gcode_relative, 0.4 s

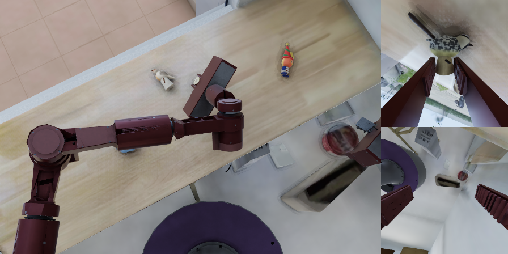R 317 -417 82, 0 1 -100, 63 -78 -1, 92. L 548 -23 34, 48 13 -87, -73 60 -31, 25. Camera 224 45 1044, 19 -3 -98, -13 -99 0

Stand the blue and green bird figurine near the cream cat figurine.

T2 G91 G1 X-1.0 Y14.6 Z41.0 A-2.4 B1.2 C2.3 S13.0
